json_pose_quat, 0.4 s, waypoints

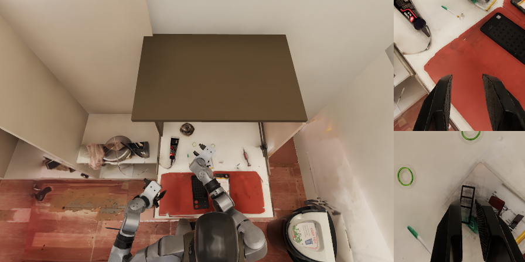R 394 17 30, 53 -19 -83, -58 -79 -19, 13. L 218 201 122, 55 -49 -67, -66 -75 1, 28. Camera 56 59 1055, 43 -1 -90, -1 -100 1
{"right": {"position": [0.394, 0.017, 0.030], "rotation": [0.001, 0.900, -0.321, 0.294], "gripper": 0.013}, "left": {"position": [0.218, 0.201, 0.122], "rotation": [0.146, 0.856, -0.321, 0.377], "gripper": 0.028}}

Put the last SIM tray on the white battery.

{"right": {"position": [0.395, 0.014, 0.020], "rotation": [0.002, 0.899, -0.327, 0.292], "gripper": 0.010}}
